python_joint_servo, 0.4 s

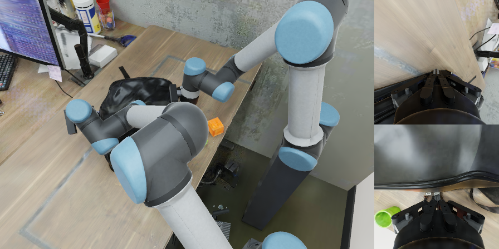R joints -189 -72 128 -152 -85 -42, 488 -174 22, 10 6 -99, 55 -84 0, 1. L joints -200 -41 81 -156 -104 -66, 798 45 45, 33 -37 -87, 59 -64 50, 1. Camera 162 474 923, 27 -54 -80, -89 -45 1
right.servo_j([-3.306, -1.256, 2.243, -2.648, -1.490, -0.741])
right.gripper.move(0.001)
left.servo_j([-3.490, -0.723, 1.405, -2.722, -1.806, -1.145])
left.gripper.move(0.001)

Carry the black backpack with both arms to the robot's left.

right.servo_j([-3.306, -1.254, 2.243, -2.650, -1.491, -0.739])
right.gripper.move(0.000)
left.servo_j([-3.500, -0.741, 1.432, -2.735, -1.803, -1.154])
left.gripper.move(0.000)
